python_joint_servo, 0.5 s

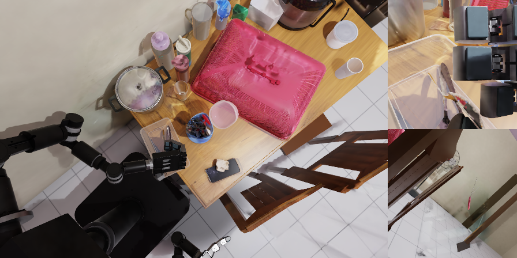R joints 96 -74 -122 -49 87 -127 -9, 342 -470 185, 93 -1 -35, 2 100 1, 114, tips -112 -40 144, -162 -174 130, -136 -195 131, -110 -215 123. L joints -112 -74 -25 88 -143 46 -22, 441 52 86, 23 63 -74, 97 -17 15, 0, tips -110 76 122, -93 88 98, -55 88 99, -34 108 99. Camera 507 -60 1286, 8 8 -99, 69 -72 0
right.servo_j([1.674, -1.288, -2.134, -0.859, 1.524, -2.215, -0.154])
right.gripper.move(0.114)
right.move_thumb(-0.112, -0.040, 0.144)
right.move_index(-0.162, -0.174, 0.130)
right.move_middle(-0.136, -0.195, 0.131)
right.move_ring(-0.110, -0.215, 0.123)
left.servo_j([-1.961, -1.286, -0.429, 1.540, -2.499, 0.801, -0.390])
left.gripper.move(0.000)
left.move_thumb(-0.110, 0.076, 0.122)
left.move_index(-0.093, 0.088, 0.098)
left.move_middle(-0.055, 0.088, 0.099)
left.move_ring(-0.034, 0.108, 0.099)

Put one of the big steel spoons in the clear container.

right.move_index(-0.162, -0.174, 0.131)
right.move_ring(-0.109, -0.214, 0.123)
left.servo_j([-1.939, -1.296, -0.443, 1.480, -2.436, 0.723, -0.453])
left.move_ring(-0.034, 0.108, 0.098)
